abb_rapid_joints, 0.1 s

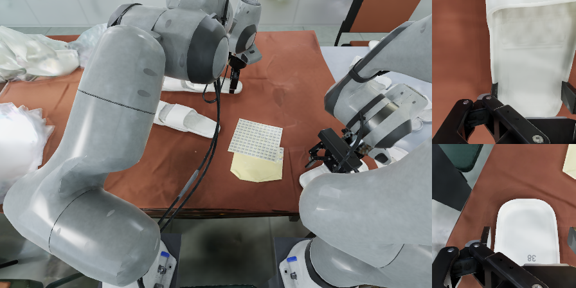R joints -27 1 6 -165 31 142 18, 251 -274 27, -18 41 -90, 91 41 0, 87. L joints -23 52 2 -77 8 125 69, 685 -13 28, 1 14 -99, 100 -7 0, 73. Camera -111 12 710, 58 4 -81, 4 -100 -2
T_ROB_R: MoveAbsJ [-26.8,1.0,6.0,-164.7,30.8,142.1,17.7], vmax, fine, tool0;
T_ROB_R: g_MoveTo 87.2;
T_ROB_L: MoveAbsJ [-23.1,51.9,1.9,-76.5,7.6,125.3,68.8], vmax, fine, tool0;
T_ROB_L: g_MoveTo 73.3;

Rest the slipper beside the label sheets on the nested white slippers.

T_ROB_R: MoveAbsJ [-26.5,4.0,6.2,-164.2,32.5,144.6,15.9], vmax, fine, tool0;
T_ROB_R: g_MoveTo 87.4;
T_ROB_L: MoveAbsJ [-22.0,51.6,2.0,-77.9,7.7,126.7,70.0], vmax, fine, tool0;
T_ROB_L: g_MoveTo 34.1;
